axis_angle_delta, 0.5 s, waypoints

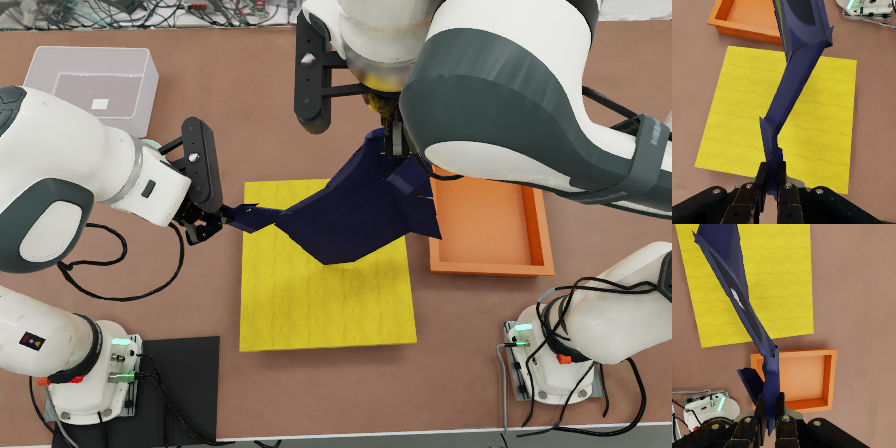R 177 -104 609, 18 -14 -97, 98 -4 19, 11. L 143 148 437, 11 -41 -91, -99 -16 -5, 12. Camera -159 -10 1099, 39 -2 -92, -4 -100 1

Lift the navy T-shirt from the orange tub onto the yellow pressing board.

right position: -4.7 -0.9 -2.9; rotation: 0.70 0.70 -0.14 13.9; gripper: 0.0
left position: 0.6 3.9 7.1; rotation: 0.82 0.14 -0.56 22.4; gripper: 0.0
